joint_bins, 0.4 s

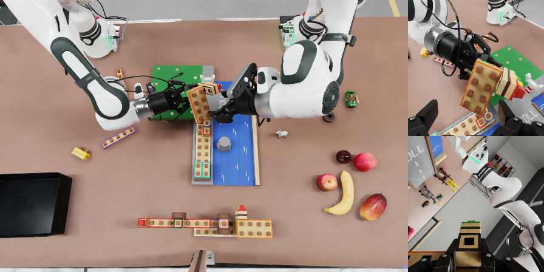R joints 2 29 29 -116 86 107 84, 398 -8 257, -38 93 -4, -65 -23 73, 32. L joints -52 20 28 -95 -57 102 118, 496 64 336, -31 -66 -68, -85 52 -12, 84. Camera 855 34 1047, -33 -1 -94, 0 100 -2

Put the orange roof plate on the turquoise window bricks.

128 128 128 128 128 128 128 1 125 141 124 149 152 119 159 238
